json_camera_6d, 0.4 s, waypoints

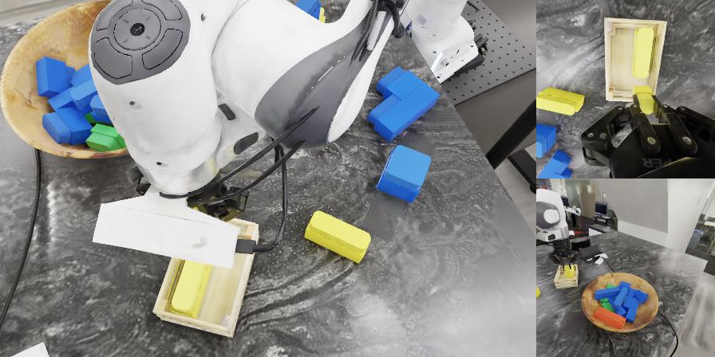R -92 51 604, -1 44 90, -98 -19 8, 26. Camera 685, 0 -45 -89
{"arm": {"position": [-0.092, 0.051, 0.604], "rotation": [-0.202, 0.880, -0.430, -0.979, -0.186, 0.077], "gripper": 0.026}}

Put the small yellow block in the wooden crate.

{"arm": {"position": [-0.094, 0.055, 0.596], "rotation": [-0.238, 0.866, -0.440, -0.971, -0.212, 0.109], "gripper": 0.000}}
